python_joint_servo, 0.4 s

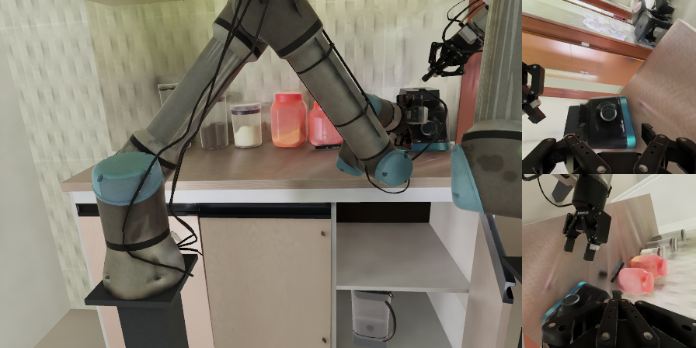R joints 66 -63 70 78 45 -169, 586 -286 921, 34 63 -70, 40 58 71, 0. L joints 21 -47 102 -215 -61 -107, 520 -244 792, 74 -60 -30, -31 9 -95, 88. Camera -581 55 1019, 94 14 -31, 12 -99 -6
right.servo_j([1.151, -1.096, 1.220, 1.364, 0.780, -2.951])
right.gripper.move(0.000)
left.servo_j([0.371, -0.829, 1.783, -3.754, -1.073, -1.868])
left.gripper.move(0.088)

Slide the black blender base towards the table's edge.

right.servo_j([1.157, -1.094, 1.185, 1.353, 0.762, -2.963])
left.servo_j([0.331, -0.655, 1.498, -3.622, -0.798, -1.834])
